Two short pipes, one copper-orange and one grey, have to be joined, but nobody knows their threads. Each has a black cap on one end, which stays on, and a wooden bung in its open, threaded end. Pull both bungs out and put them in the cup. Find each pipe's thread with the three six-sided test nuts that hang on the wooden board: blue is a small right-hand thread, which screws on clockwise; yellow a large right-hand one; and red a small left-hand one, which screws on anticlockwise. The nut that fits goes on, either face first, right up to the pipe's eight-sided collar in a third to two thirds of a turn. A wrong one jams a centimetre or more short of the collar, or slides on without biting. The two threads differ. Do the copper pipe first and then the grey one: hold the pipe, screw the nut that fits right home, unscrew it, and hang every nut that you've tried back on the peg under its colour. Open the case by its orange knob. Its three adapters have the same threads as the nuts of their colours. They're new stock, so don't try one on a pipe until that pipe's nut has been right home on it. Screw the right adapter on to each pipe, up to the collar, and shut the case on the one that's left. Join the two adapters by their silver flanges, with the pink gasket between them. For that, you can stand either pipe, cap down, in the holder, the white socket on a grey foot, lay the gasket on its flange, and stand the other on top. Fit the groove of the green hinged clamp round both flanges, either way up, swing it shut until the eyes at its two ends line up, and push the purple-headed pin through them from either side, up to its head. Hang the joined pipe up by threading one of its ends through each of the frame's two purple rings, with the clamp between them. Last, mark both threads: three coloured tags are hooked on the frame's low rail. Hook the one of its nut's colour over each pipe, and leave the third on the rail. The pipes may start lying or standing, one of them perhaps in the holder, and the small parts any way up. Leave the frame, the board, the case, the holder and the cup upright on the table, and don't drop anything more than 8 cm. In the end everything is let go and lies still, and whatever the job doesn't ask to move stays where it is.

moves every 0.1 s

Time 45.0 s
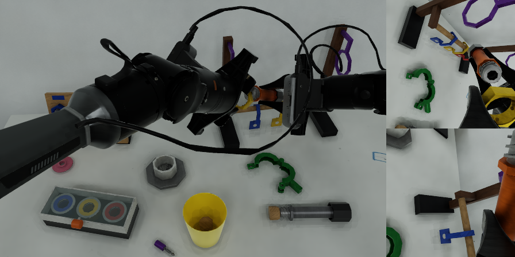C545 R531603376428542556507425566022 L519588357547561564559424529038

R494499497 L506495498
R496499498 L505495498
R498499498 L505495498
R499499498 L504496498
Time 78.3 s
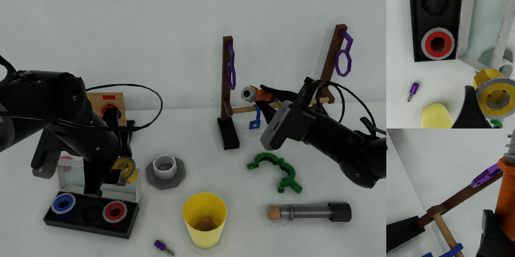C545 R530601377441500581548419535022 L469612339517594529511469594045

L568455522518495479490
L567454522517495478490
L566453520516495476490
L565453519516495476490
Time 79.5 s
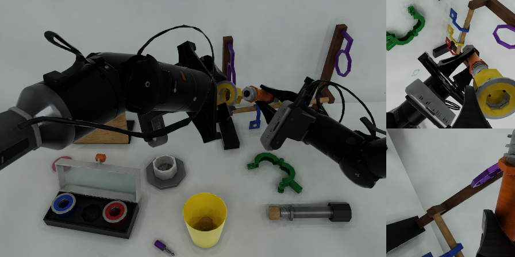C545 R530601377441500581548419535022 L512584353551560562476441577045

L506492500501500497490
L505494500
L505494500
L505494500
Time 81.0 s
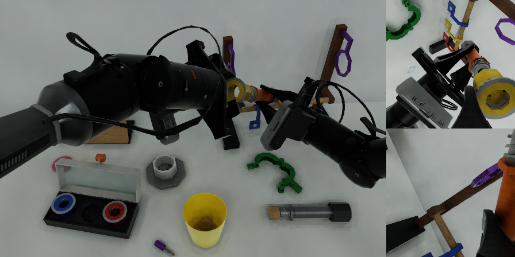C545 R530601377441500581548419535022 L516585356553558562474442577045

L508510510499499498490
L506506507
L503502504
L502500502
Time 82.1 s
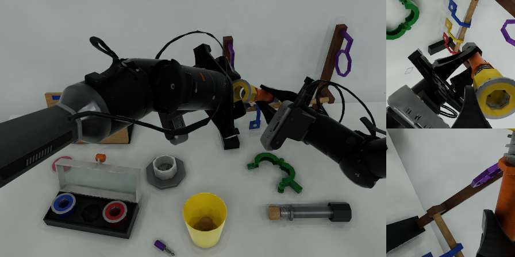C545 R530601377441500581548419535022 L518588359553557562472442577045

L504504505
L503503503
L501501502
hold
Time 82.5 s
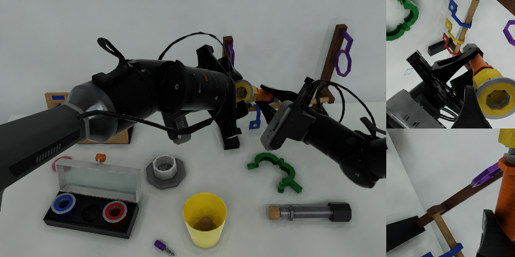C545 R530601377442500581548419535022 L519589360553557562472442577045

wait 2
L501500501506506506490
L502500502512511513490
L502500502522521525490
L501501503529528533490
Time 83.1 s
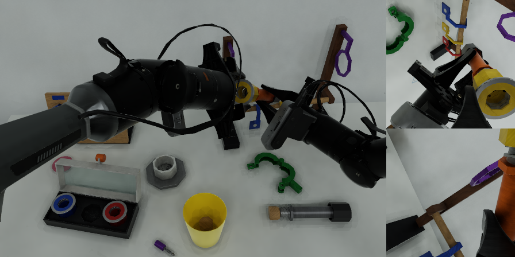C545 R531601377442500581548419534022 L519589361553557562493430571045

L501501502534533539490
L501501503536535541490
L501501503536535541490
L501501503536535541490
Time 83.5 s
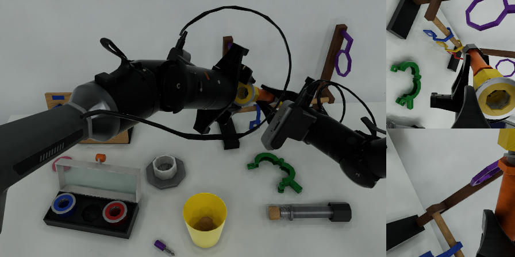C545 R531602377442500581548419535022 L520589361554557562550419531045

L501501502536535540490
L501501502535535540490
L501501502535535540490
L501501502535534540490
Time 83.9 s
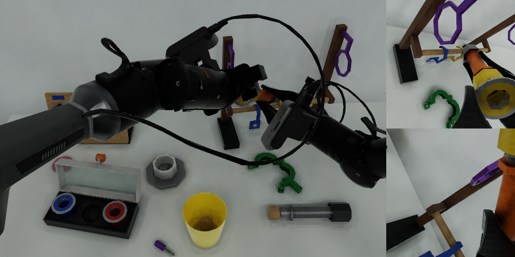C545 R531602377442500581548419535022 L520590361554557561582448476045

L501502502535535540490
L501502502535535541490
L501502502535535541490
L501502501535534540490
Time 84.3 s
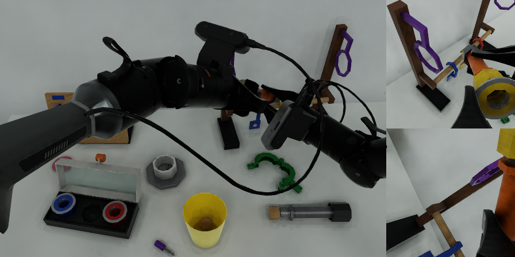C545 R531602377442500581548419535022 L521590361554558561573503432045

L502503501535535540490
L502503501535535540490
L502502501535534540490
L501502501534533539490
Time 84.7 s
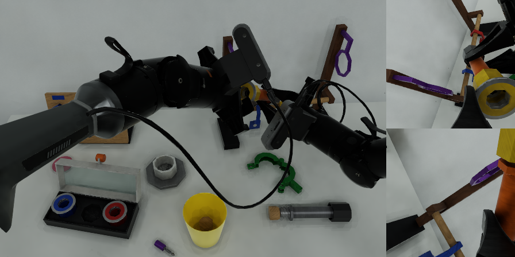C545 R531602377442500581548419535022 L521590361554558561528556422045

L501503501532531536490
L501503501530529534490
L501502502526525530490
L501502502523522527490
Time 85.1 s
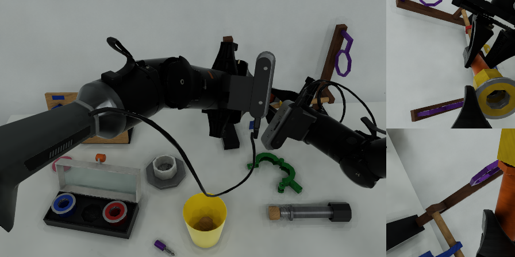C545 R531601377442500582548419534022 L521591362553559561480579442045

L501502502519519522490
L500502502516516518490
L500501502512512514490
L500501501509509510490
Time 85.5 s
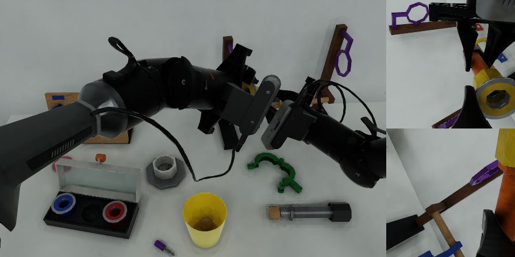C545 R531601377442500582548419534022 L521591362553559561455581461045

L500501501505505506490
L500501501503502503490
hold
hold
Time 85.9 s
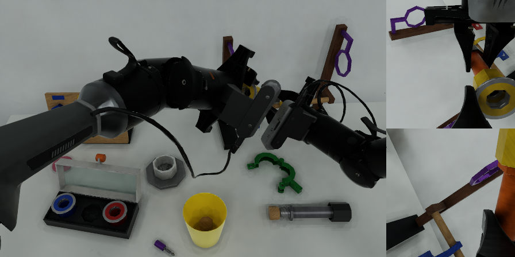C545 R531601377442500582548419534022 L521591362553559561451580465045

hold
hold
hold
R500500500497497496490
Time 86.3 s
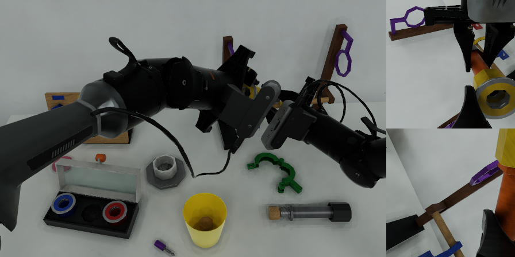C545 R531602377442501581548419535022 L521591362553559561451580466045

R500501500493493492490
R500502500490490489490
R500501499489489487490
R500501499489489486490
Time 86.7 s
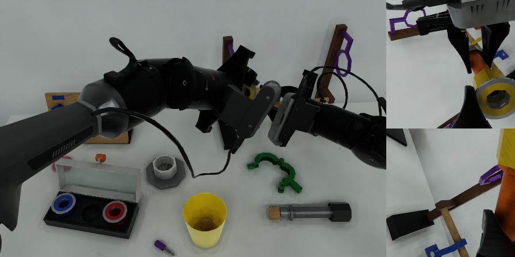C545 R530602377434515574535419548022 L521591362553559561451580466045

R500502499489489486490
R500502498489489486490
R500502498489489487490
R500501498492493492490
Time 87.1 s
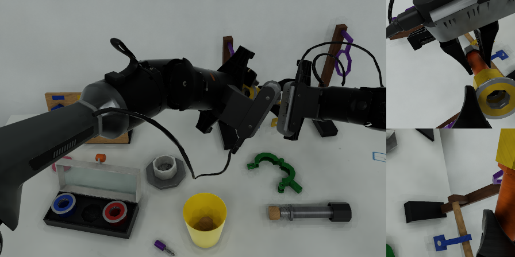C545 R530603377429533562516422560022 L521592362552559561452580464045

R500499498496497496490
R499499498 L500499501502502502490
L500499501503503503490
L500499501502502503490
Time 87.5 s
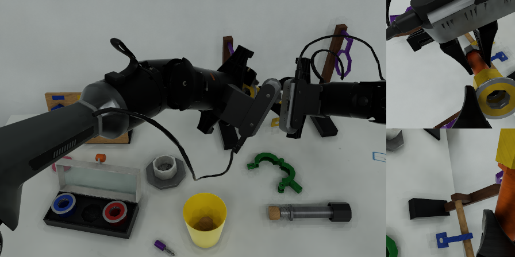C545 R530603377428536560513422562022 L521592362553559561454580463045

R499499499 L500499501502502503490
L500499500502502502490
L500499500502502502490
L500499500501501501490
L499499499500500500490
L499499499500500500521
L499499499500500500521
L499499499500500499517
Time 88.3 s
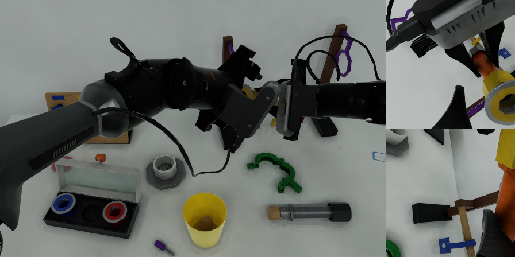C545 R528603375427536558511422562022 L521591362552558562450580467064

R506499504 L499501498496497497500
R509500506499503500490 L500501498496497496500
R509501506499503500490 L500501498496497496500
R509501506500503500490 L500501498496497496500
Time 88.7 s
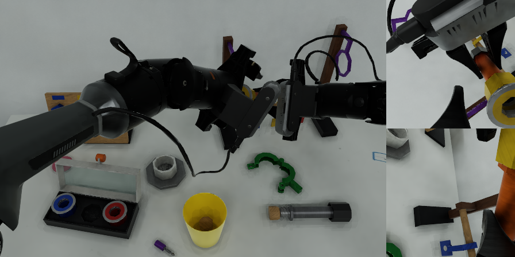C545 R527603374426536557511423563022 L521591362553558562450580467065

R507500505 L494496492496497496500
R506500505 L487491486496497497500
R505500504 L484487483497498498500
R503500503 L484486482497498499500
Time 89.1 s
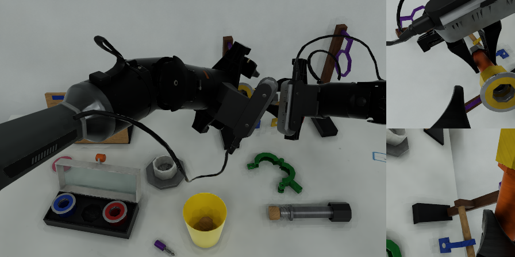C545 R528603375427536558511423562022 L519587359553557562454581465065

R502500503 L486491485497498499500
R502500502 L488496488497499500500
R501500502 L491501493497499501500
L493504496497499501500
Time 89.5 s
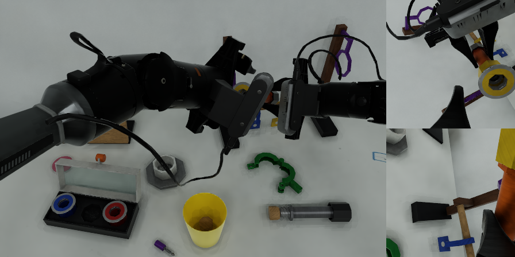C545 R529603375427536559512422562022 L517584356554556563456582464065

L494505498497499501500
L494505498
L494505498
L494505498
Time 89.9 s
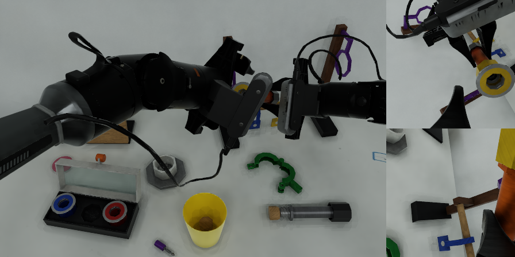C545 R529603375428536559512422562022 L517584355554557562456582463065

L496504498
L497502499
hold
hold
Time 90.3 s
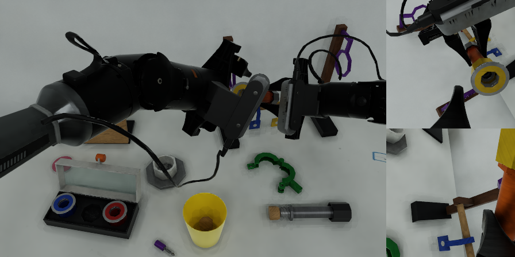C545 R529603375428536559512422562022 L516585355553558562455581462065

hold
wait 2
R484509494493498504490 L488492501495492493500
R469517488487495507490 L475484503489484485500
R451524481480493510490 L462481503482475477493
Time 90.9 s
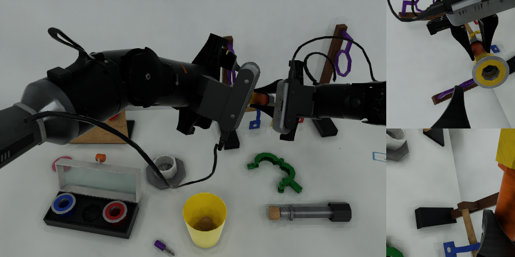C545 R527604376427537558514426566022 L512583355552558563463581455065

R438527473476490512490 L455482503478471473493
R432525468474489513490 L454491500475469471492
R431521466473489513490 L455498498474468471495
R434516469473491512490 L456506496473468472493
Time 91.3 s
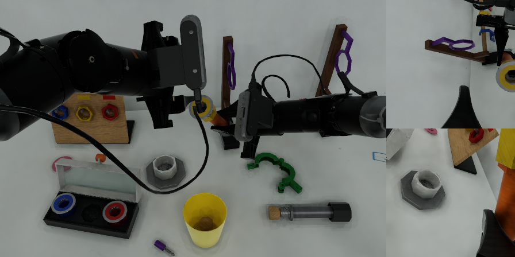C545 R504614367417540539518452586022 L495578356545560566512569429053

R437513471474492512490 L457511495473468472495
R443510475475493511490 L459517493473468473500
R449509479476494510490 L461520491473468474500
R458507485478497508490 L465522490475469476500
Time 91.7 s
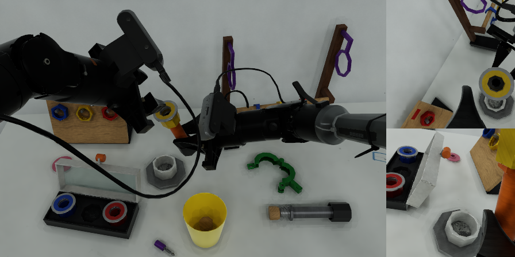C545 R487617362411538525519480596022 L480584353538568563556537426050

R464506490480498507490 L469521489477471479500
R473505493484499505490 L476519490481476482500
R480504495487499504490 L481517491484479485500
R488503495493498502490 L485513493487484488500
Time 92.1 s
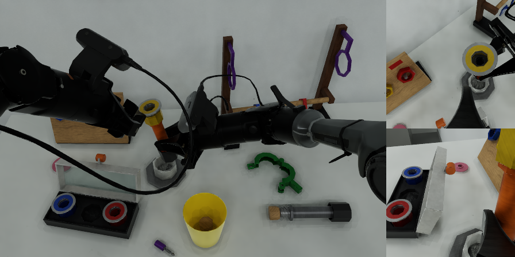C545 R479619361409537521522497598022 L472589350534574558578513439050

R493502494497497501490 L489510495490487490500
R496501493499497500490 L494506497494492494500
R496501492500497500490 L499503499497496496500
R496501492500497500490
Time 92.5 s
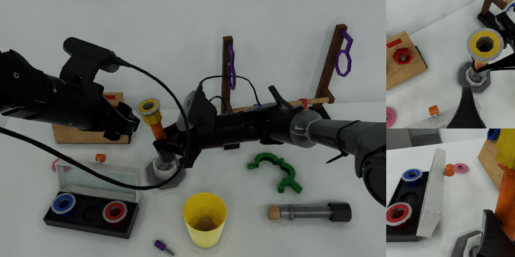C545 R478619362409536521522500597022 L469592348533576556585502448050

R497501492500496500490
R497501493500497500490
R498501495
R499501497
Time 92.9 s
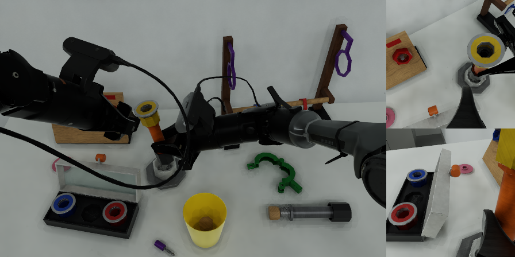C545 R477619360409536519520500598022 L469592348533576556585501448050

hold
hold
hold
R500504500
R500507500
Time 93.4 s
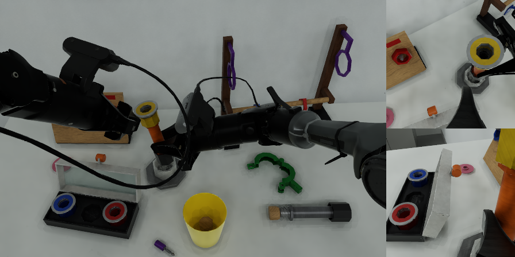C545 R477619360409536518520500598022 L469592348534576556585500448050

R500508500
R500509500
R500509501
R499508501
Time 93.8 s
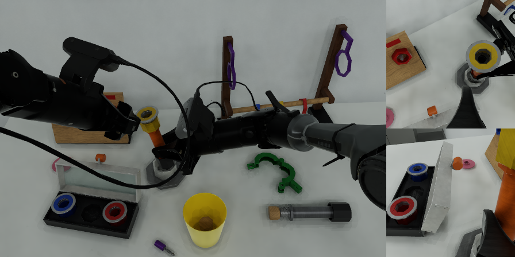C545 R477622360409537518519499598022 L469592348534576556585500448050

R499505501
R499502501
hold
hold
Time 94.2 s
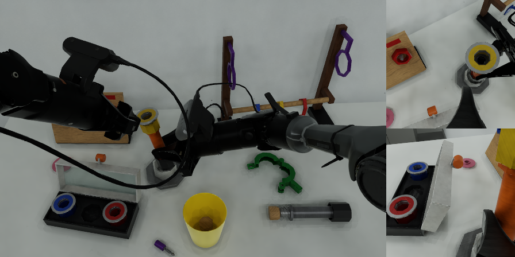C545 R477623360409537518519499598022 L469592348534576556585500448050

hold
hold
R499502501
R498503501
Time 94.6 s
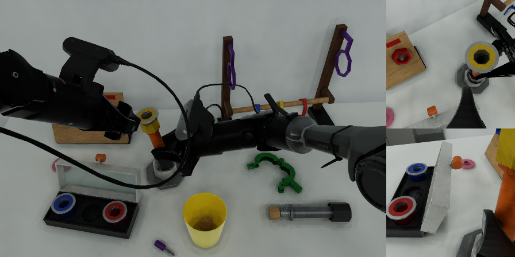C545 R477623360409536518520500598022 L469592348534576556585500448050

R499505502500500502490
R499506502501500504490
R501506502501500505490
R503506501501500506490
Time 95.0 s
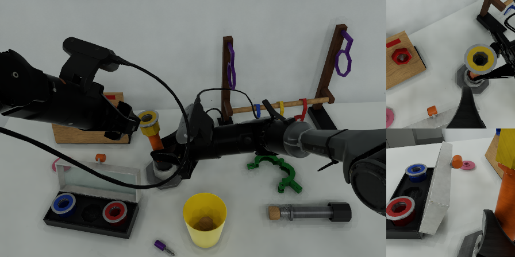C545 R476625360407532518520500598022 L469592348534576556585500448050

R503504500501500507490
R504501500502500508490
R504501500502499508490
R504501500502499508490
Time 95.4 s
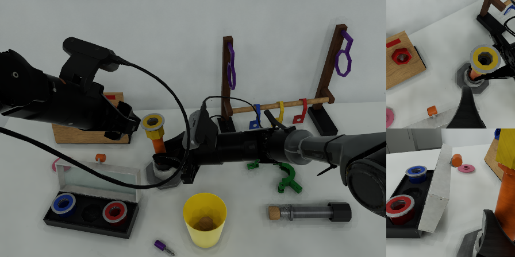C545 R477627360405525519520500598022 L469592348534576556585500448050

R503503500501499506490
R502505500501500504490
R502503500
hold
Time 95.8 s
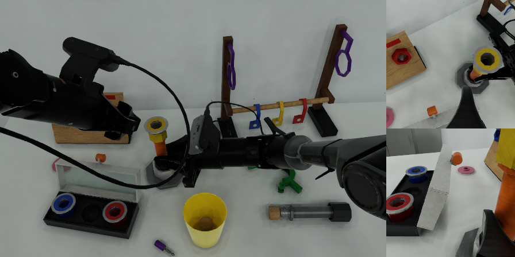C545 R477628360404521519520500598022 L469592348534576556585500448050

hold
hold
hold
R501499500500500501514
R501499500500500501506
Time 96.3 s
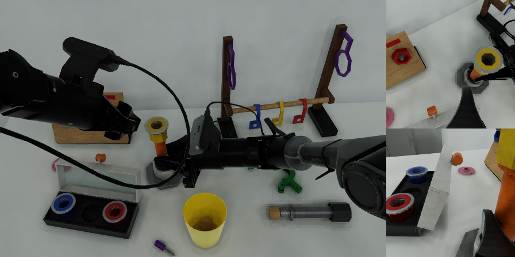C545 R477628359404520519519500598026 L469592348534576556585500448050

hold
R502502501
R502503502
R502503502
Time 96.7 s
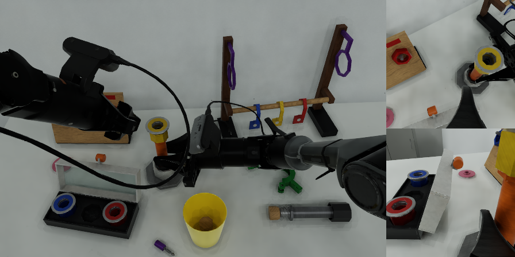C545 R477627359404519519519500598027 L469592348534576556585500448050

R501503501
R501503501500500499512
R500503500500500499512
R500503500499500499506
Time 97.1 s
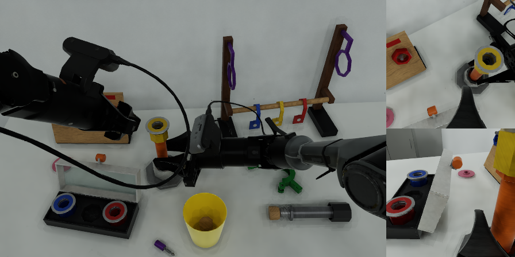C545 R478627360404519519519500598039 L469592348534576556585500448050

R500502500
R500502500
R500502500
R509497499
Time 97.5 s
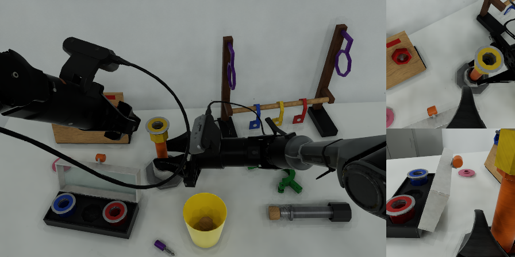C545 R478628360404519519519500598039 L469592348534576556585500448050

R517492497
R529486498502504496500
R535478499506507494500
R540477502513514484500
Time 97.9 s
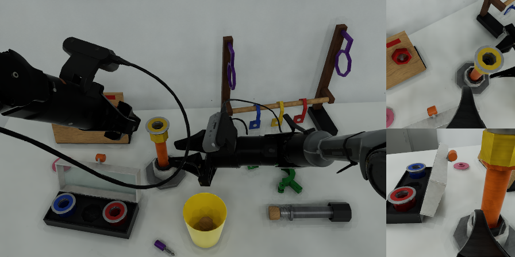C545 R487625359406525524525498597039 L469592348534576556585500448050

R542482505518521475500
R547486503520525467506
R550488499520525463506
R552491487516520459505
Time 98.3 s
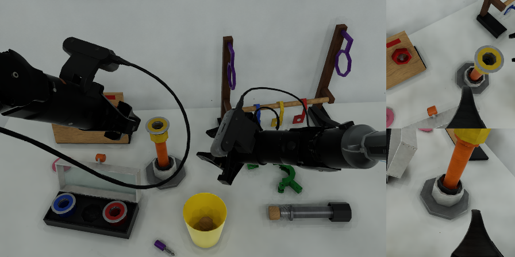C545 R504621360431548554541465584045 L469592348534576556585500448050

R556494480512517456500
R562499471502512454500
R564505466495509454500
R544505472492505469500
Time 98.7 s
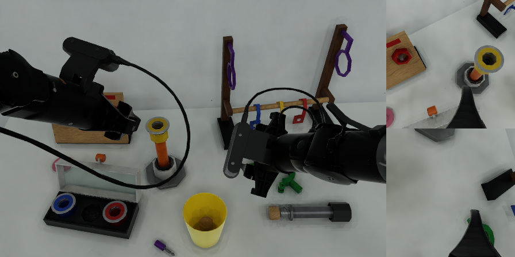C545 R524620353470571564527442577046 L469592348534576556585500448050

R543509467485500472500
R548511461478499472500
R552512458473496473500
R549510459471495478500
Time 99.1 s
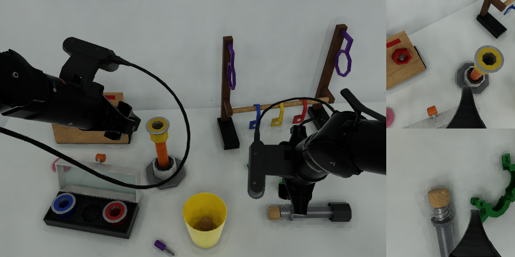C545 R541625340495590544509457590046 L469592348534576556585500448050

R542506467473496485500
R535504472476496490500
R527502478480497494500
R522503482482497496500
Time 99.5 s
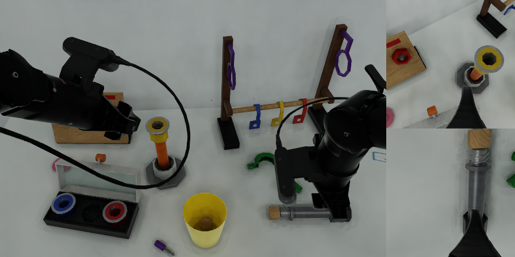C545 R553626332506598520502480598046 L469592348534576556585500448050

R512502488488498498500
R505502493494499499500
R499501497
R498501499
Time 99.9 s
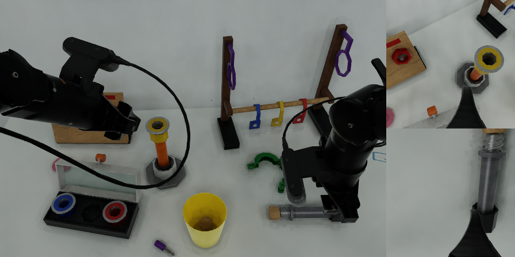C545 R556626330507599514501486599046 L469592348534576556585500448050

R498501499
R498501499
R498501499
R498501499
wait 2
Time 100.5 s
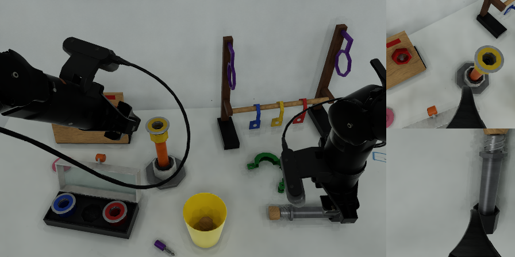C545 R555627330507599513501487599046 L469592348534576556585500448050

hold
R501508501
R502517502
R502526503500501499500
R503531504
